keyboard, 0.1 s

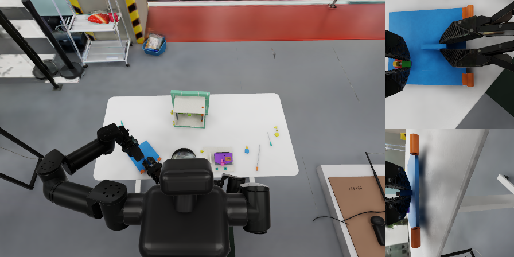R -282 1229 477, -55 50 67, -77 0 -63, 8. L -346 1207 507, -1 100 4, -77 2 -63, 11. Camera 1256, -1 87 49, 100 1 0

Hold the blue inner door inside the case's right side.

R> x8 L> a2 w3 x11
